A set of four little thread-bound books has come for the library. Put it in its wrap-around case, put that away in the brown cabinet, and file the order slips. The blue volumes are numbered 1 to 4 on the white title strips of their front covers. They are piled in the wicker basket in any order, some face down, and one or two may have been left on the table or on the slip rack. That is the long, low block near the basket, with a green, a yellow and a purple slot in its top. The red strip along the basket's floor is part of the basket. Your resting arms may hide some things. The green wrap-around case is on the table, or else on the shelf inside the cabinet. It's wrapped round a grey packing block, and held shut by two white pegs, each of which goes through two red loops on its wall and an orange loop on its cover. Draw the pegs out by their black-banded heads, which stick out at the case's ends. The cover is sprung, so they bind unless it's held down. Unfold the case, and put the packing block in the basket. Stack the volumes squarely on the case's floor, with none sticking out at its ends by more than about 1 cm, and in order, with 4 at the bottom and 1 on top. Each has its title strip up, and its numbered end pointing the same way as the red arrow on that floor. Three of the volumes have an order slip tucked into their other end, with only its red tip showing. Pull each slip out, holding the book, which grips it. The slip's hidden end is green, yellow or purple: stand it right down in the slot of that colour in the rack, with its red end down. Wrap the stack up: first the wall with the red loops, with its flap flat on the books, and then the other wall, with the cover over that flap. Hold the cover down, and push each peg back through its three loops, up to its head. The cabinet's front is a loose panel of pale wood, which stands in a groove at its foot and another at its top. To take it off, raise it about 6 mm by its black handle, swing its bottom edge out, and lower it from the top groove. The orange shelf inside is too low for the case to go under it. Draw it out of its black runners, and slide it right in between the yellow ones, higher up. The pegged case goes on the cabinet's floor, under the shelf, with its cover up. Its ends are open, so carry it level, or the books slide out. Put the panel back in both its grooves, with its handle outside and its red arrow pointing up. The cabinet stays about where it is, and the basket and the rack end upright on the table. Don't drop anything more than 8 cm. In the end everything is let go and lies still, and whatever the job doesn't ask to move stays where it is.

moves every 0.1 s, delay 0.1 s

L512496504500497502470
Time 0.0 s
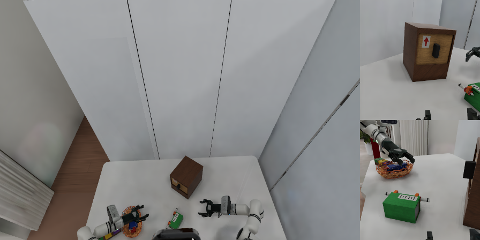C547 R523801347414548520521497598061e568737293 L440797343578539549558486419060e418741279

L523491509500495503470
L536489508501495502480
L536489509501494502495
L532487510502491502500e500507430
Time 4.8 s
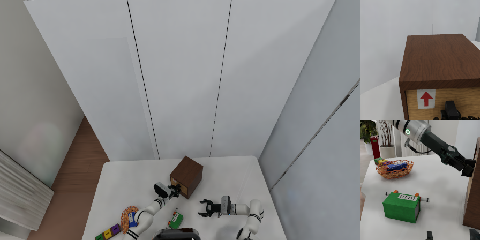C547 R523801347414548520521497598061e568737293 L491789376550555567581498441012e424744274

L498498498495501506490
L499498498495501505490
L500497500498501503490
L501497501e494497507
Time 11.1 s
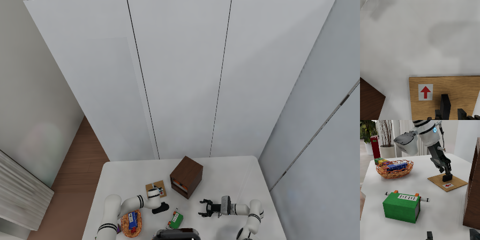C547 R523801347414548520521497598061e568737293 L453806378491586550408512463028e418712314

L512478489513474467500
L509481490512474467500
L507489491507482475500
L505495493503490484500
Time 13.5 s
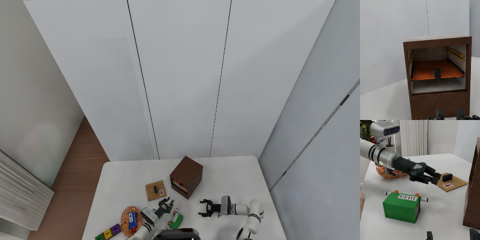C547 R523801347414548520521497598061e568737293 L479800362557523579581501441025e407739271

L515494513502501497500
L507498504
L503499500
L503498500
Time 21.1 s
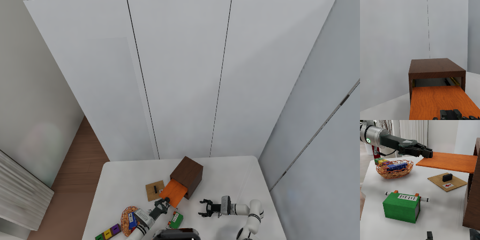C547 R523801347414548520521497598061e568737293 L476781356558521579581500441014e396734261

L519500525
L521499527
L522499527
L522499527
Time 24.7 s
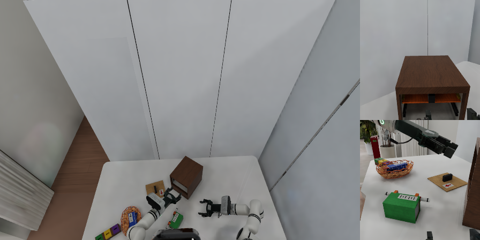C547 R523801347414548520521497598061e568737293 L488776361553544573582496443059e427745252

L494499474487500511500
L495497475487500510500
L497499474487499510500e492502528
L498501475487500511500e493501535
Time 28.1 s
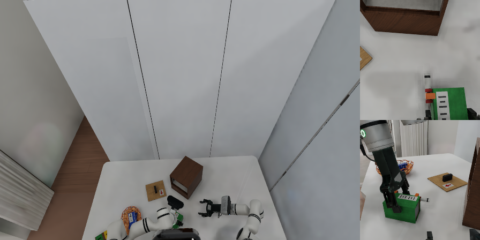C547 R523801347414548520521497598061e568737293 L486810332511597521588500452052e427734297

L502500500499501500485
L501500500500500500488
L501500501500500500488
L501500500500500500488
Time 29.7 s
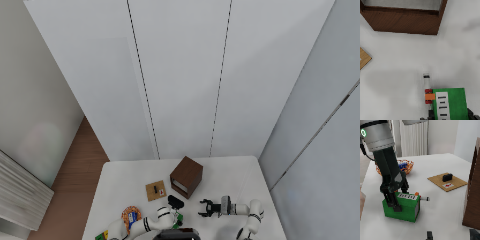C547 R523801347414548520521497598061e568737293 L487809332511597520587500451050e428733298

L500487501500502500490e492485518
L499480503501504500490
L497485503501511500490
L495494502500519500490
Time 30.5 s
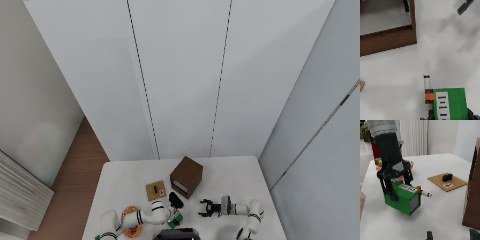C547 R523801347414548520521497598061e568737293 L485803333520597514561500420050e419725305

L493501502500520500490
L494500502500521500490
L494501502500521500490
L494500503500520500490
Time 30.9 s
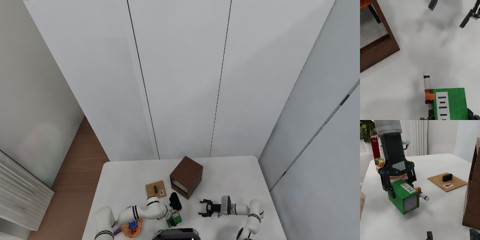C547 R523801347414548520521497598061e568737293 L483804333523597508532500405050e415721308

L494500502500520500490
L494501502500521500490
L496510502499514500490
L498518502499507500490
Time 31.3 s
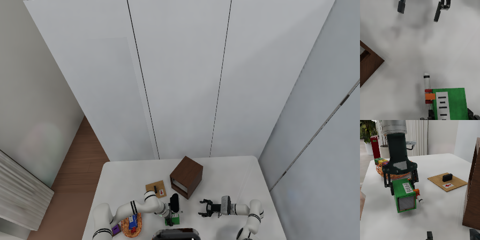C547 R523801347414548520521497598061e568737293 L480805334524597501505500400050e414718309

L500515499500503499490e504510494
L502510498e502509494
L501505499500500500514
L501502499500500500511
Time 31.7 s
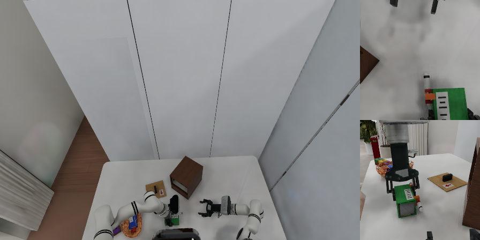C547 R523801347414548520521497598061e568737293 L480810334524597501503500400051e414720308

L500500499500500500509
hold
hold
hold
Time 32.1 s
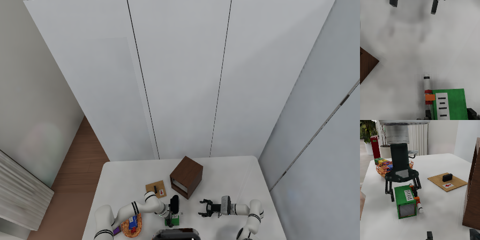C547 R523801347414548520521497598061e567738292 L480810334524597501503500400059e415720308

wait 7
R489500497500498497460 L499496500
R478501495499497494460 L498491500
R468501491498495494460 L498491501
R468502490498495494471 L499493501
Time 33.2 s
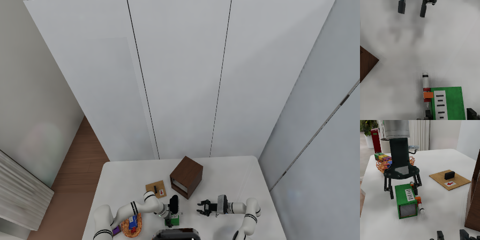C547 R518802346418554517518497598017e561740290 L480808334524597501503500400059e414719308

R469501491499495494483 L500494501
R469500491499495494500 L500493501
R469500492499496494500e491505487 L497490501500500500466
R470500493499496494500e502505486 L495488501500500500466
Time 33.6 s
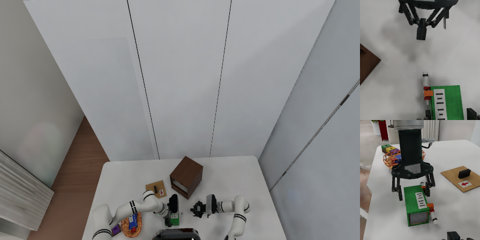C547 R505802343423563510510497599000e553742287 L479805333524597500503500400049e412718309

R474500494499497494500 L494488503500500500476
R476501496500497493500 L494488503500500500494
R474501496500496494500 L485486505
R474500495499496494500 L476485507
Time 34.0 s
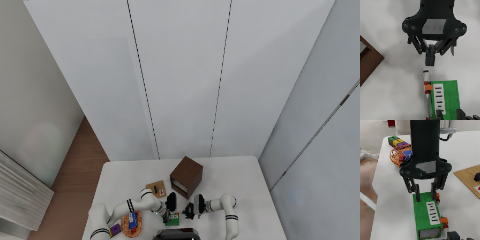C547 R495803340429570504505499600000e552743284 L476800334524597500502500400026e408715309

R474500496500496493500 L469487509
R474499496500496493500 L469487508e480494491
R479500498500497495500 L470488508e482495491
R484499499501497496500 L471490507
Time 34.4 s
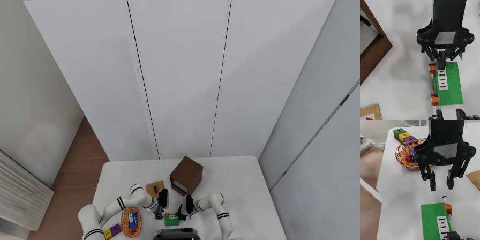C547 R485803338435576500500500600000e552742287 L464795338524597501502500400026e401712306

R487500499500498496500e504496510 L471490507
R486499498500498497500e505495512 L471490509
R494499502 L482503506
R500500502 L495516503
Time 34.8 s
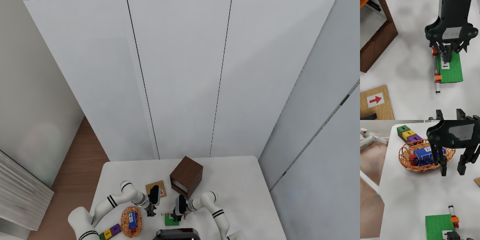C547 R480803337438579498497500600000e552741290 L453792341523597501503500400026e396709304

R501501502 L503513499
Re507498504 L503504500
Re507498504
R502499502
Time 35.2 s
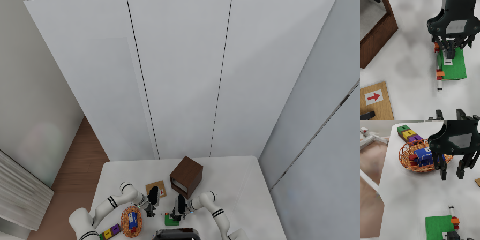C547 R480803337438579498497500600000e553741291 L454796341523597500503500400026e396711304

hold
hold
hold
hold
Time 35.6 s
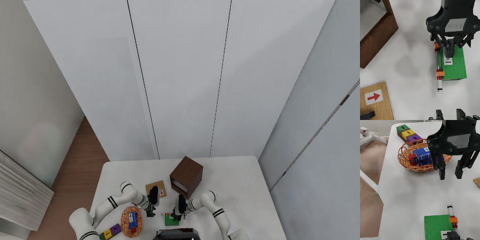C547 R480803337438579498497500600000e554740291 L454796341524597500503500400026e396711304

hold
hold
hold
R500503501 L507507500
R500506501 L513514500
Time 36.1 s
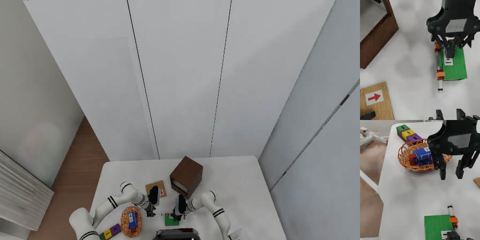C547 R480803337438579498497500600000e554740291 L455797341524597501503500400026e398712304

R501508501 L523525499
R500507501e512495508 L530532500
R499504500e515494510 L525526498
R502500504 L515516498
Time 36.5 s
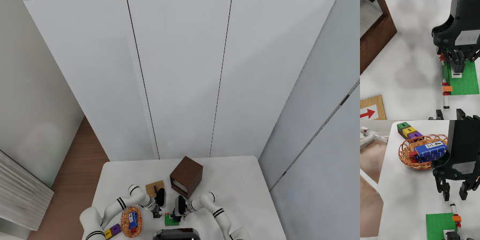C547 R480806337438579498497500600000e556740292 L464807341524597500503500400026e405717305

R502500503 L505512500
L503511500
Re508495507 L501506499
Re508495507 L500502499
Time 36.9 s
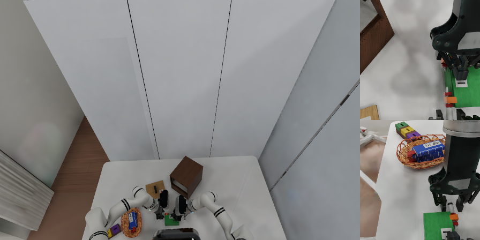C547 R480806337438579498497500600000e559739294 L466811341524597500503500400026e408719306

R502499504
hold
R498500497
R499500497
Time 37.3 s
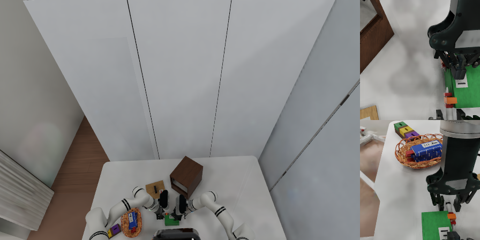C547 R480806338439579498497500600000e560738295 L466811341524597500503500400026e408719306

hold
hold
L500500500500500500474
L500500500500500500474
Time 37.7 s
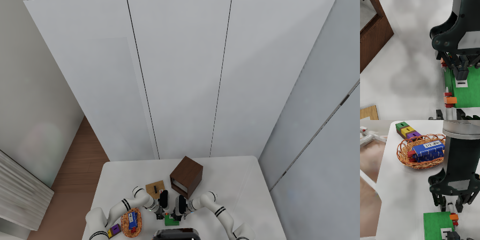C547 R480806338438579498497500600000e560738295 L466811341524597500503500400015e408719305

L500500500500500500486
L500500500500500499492
L500500500500500499492
L500500499500500500492
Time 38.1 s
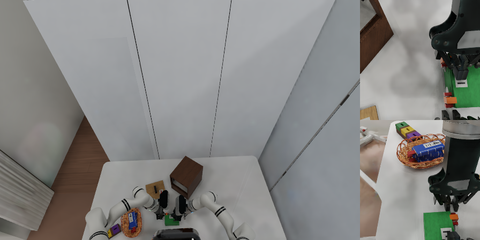C547 R480806338438579498497500600000e560738295 L466811341524597500503500400009e408719305

hold
hold
R500505500
R500509500
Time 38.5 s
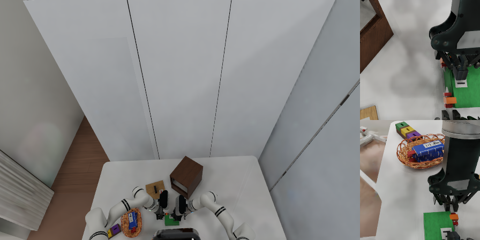C547 R480806338438579499497500600000e561738295 L466811341524597501503500400009e408719305

R499507499 L499500500
R499504498e506495507 L498500500
R501504498e506495507
R504504499
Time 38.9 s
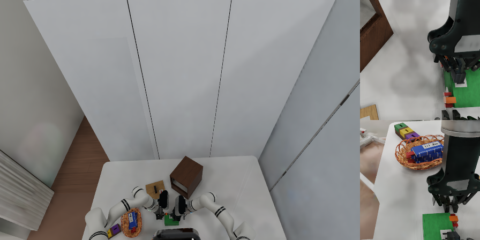C547 R479807338437578499498500600000e561737296 L465811341524597501502500400009e407719305

R504504499
R504504499
R504504499
R504504499
R504504499
R504504499
R504505499
R504506499 L500501500
R504506499 L498501500
R504506499e505495506 L496501500
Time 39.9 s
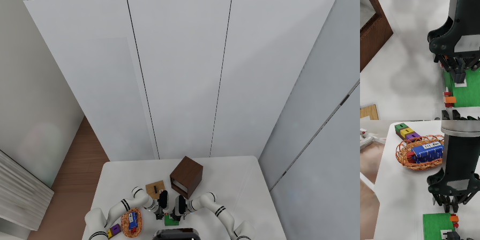C547 R479807338437578499497500600000e562737296 L465811341524597501502500400009e407719305

R505506499e507494507 L491500500
R506506499 L488500500
R506506499 L484500500
R506506499 L483500500
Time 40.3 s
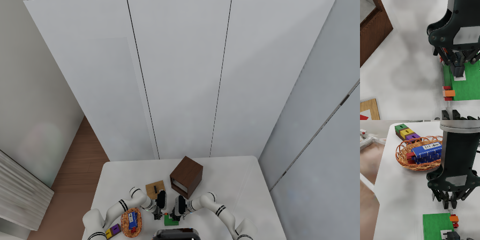C547 R478807338437577499497500600000e564735298 L461811341524597501502500400009e404719304

R506506499 L482500499
R506506499e505495506 L483500499
R506506499e505495506 L490500500
R506506499 L496500501
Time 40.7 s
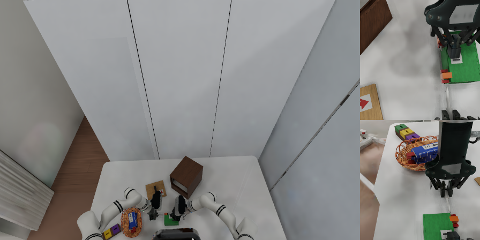C547 R478807338437577499497500600000e564735299 L455811341524597500502500400009e401718302

R506506499
R506506499
R506506499
R506506499
R506506499
R506506499
R506506499 L497511500
R506506499 L493522500500499500492
R506506499 L495521498
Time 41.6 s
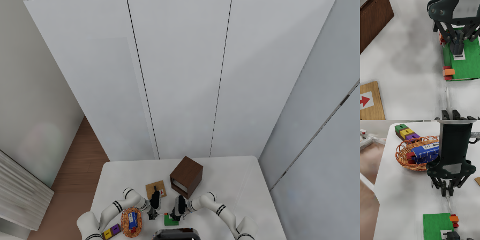C547 R478807338437577499497500600000e565734299 L453815341524597501503500400009e401719301

R506506499 L499514498
R506506499 L502507499500500500514
R506506499 L501503498499500500510
R506506499 L501501499500500500507
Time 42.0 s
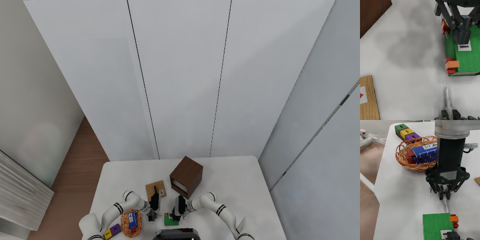C547 R478807338437577499497500600000e565734299 L453819341524597501503500400018e402721300

R506506499
R506506499
R506506499
R506506499
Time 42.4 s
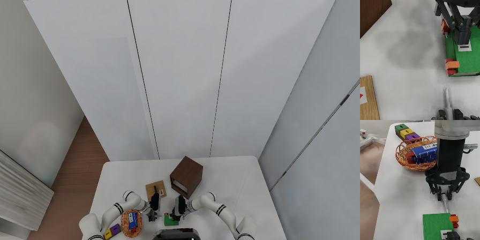C547 R478807338437577499497500600000e565734299 L453819341524597501503500400018e402721300

R506506499
R506506499
R506506499
R506506499
R506506499
R506506499
R506506499
R506503499 L499497500
R506501499 L498494500
R506499499 L497492500
R504497499 L497492501
R506488500500499497525 L498485501500500499482
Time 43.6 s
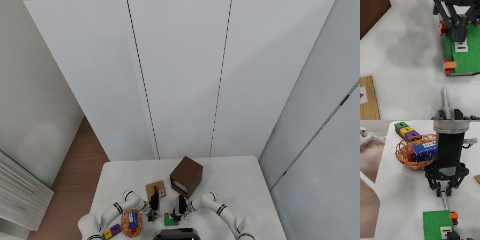C547 R480806338438578498498500600000e566733300 L453816340524597501503500400018e400720300

R509481501500499496525e510488512 L499477500500500498482
R530475507501499486519 L516465499500499491491
R551474512502499476500 L531457497500499485500
R558476517504497473500 L546469495501500479500
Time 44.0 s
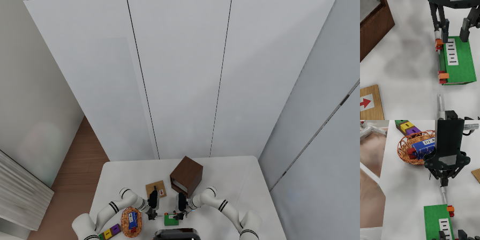C547 R490797339453588498498502600024e569726307 L460803340536593501503500400000e398719298

R558479515503497473500 L553485493501500476500e505525478
R533496510502499483500 L545502492499499480500e513530479
R509511506501499494500e490503501 L535512493499498485500
R499512500e493509496 L517510496499499493500
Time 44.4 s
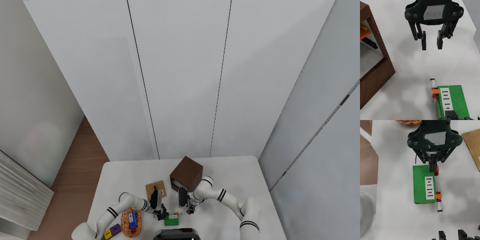C547 R505795343476597500496500600024e569718315 L477802337560580502502501400000e399725292

R497505498 L507502499499499497500
R498501498 L501499502
hold
hold
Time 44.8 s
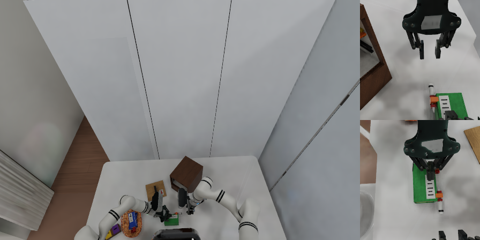C547 R504796343476597499496500600024e567720314 L479802337562579502503499400000e401728291

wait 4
R494507500 L500506501
R487514500 L500512501
R476524498 L501508500
R469531498 L502502499
R476525497
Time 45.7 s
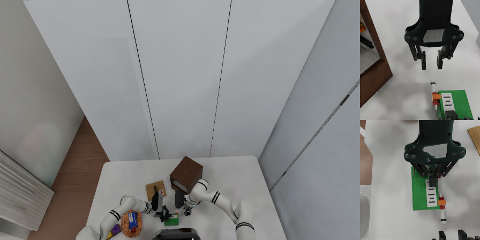C547 R498806343477597499497501600024e562722313 L479805338562579502503500400000e402728291

R485515498
R493510500
R495510500
R496506500
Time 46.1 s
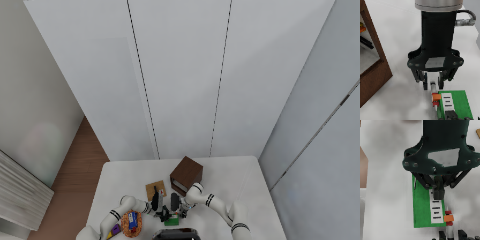C547 R494811342476597499496501600024e556724312 L479805338562579502504500400000e402728291

R498502500
hold
hold
R500500500500500500476
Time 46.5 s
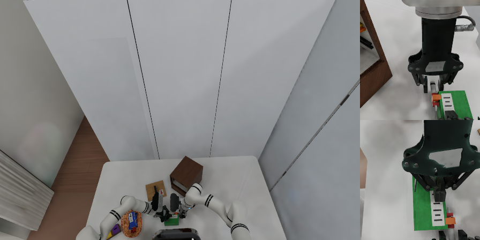C547 R493812342476597499496501600024e556725312 L479805337562579502503500400000e402728291

R500500500500500500476
R500500500500500500487
R500500500500500500492
R500500500500500500492
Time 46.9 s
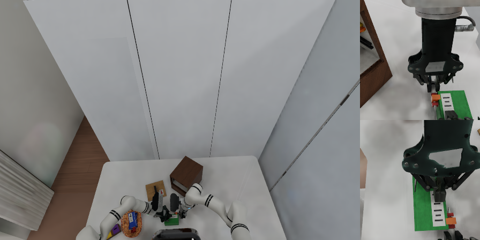C547 R493812342476597499496501600009e556725312 L479805337562579502503500400000e402729291

R500500500500500500492
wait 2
L500505500
L500509500
R501500500 L499508500
R502500501 L498504499
L497504499
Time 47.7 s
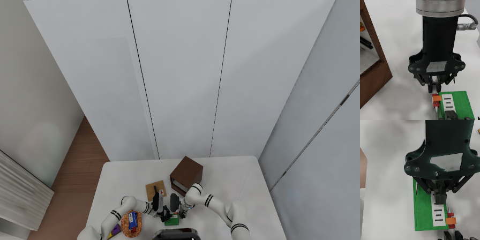C547 R493812342476597499496501600009e556725312 L480806338562578502503500400000e403729291

L497504499
L497504499
L497504499
L497504499
L497504499
L497504499
L497504499
L497504499
L497505499
R502500500 L497505499
R504500500 L497505499
R508500500 L497505499
R512500500 L496505499
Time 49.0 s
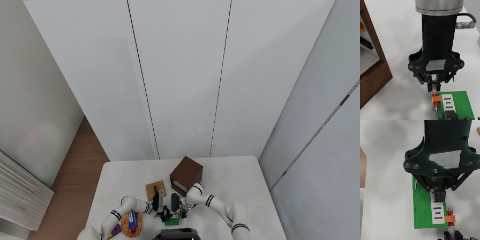C547 R495812342476597499496500600009e558725312 L480806338563578502503500400000e403729291

R516500500 L495505499
R518500501 L494505499
R519500501 L494505499
R519500501 L494505498
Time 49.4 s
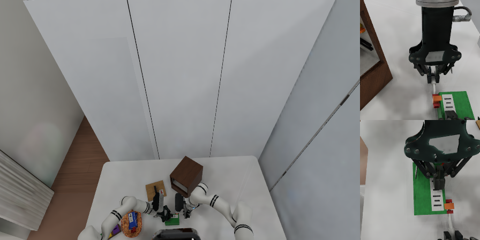C547 R501812343475597499496500600009e562725311 L480806338563578502503500400000e403729291

R512501500 L494505498
R505501499 L494505499
L494505499
L494505498
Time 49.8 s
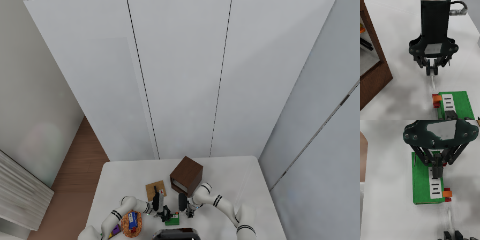C547 R504812343476597499496500600009e565725310 L480806338563578502503500400000e403729291

L494505498
L494505498
L495505498
L495505498
L494505498
L494505499
R503511501 L495505498
R507522502 L494505498
R504520500 L497500498
R499513499 L500496497500501503500
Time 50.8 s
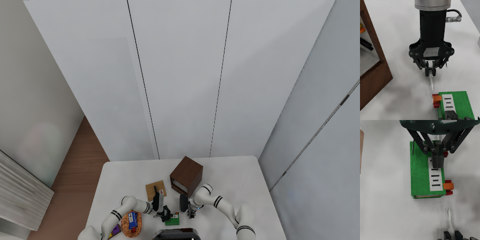C547 R507818343477597499496501600009e564726309 L480806338563578502504500400000e403729291

R496506500500500501514 L503491496500501504500
R498502499500501500510 L505488496500501504500
R497500500501500500507 L504485497501501505500
R497500500 L502483498501500505500
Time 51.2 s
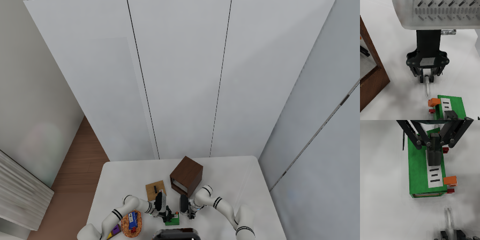C547 R507819343477597499497500600018e564727308 L483802336558581501504499400000e402727294

L501480502501501505500
R498500500 L498479506500501506500
L498487506501501504500
L498495504
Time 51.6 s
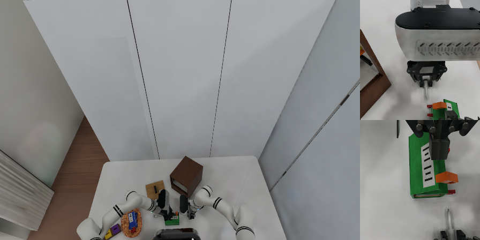C547 R506819343476597499497500600018e564727308 L484794337553585501503500400000e402723297

L497501500
L498501500
L498501500
L498501500
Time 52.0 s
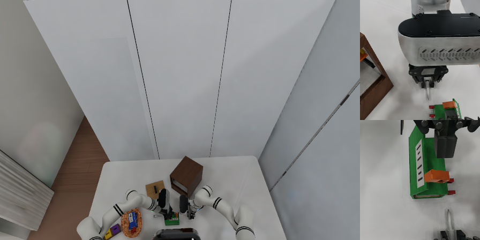C547 R506819343476597499497500600018e564727308 L483794337553585502503500400000e402723298

hold
hold
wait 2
R501497500 L499509495499500506500
R501494500 L499518489499500512500
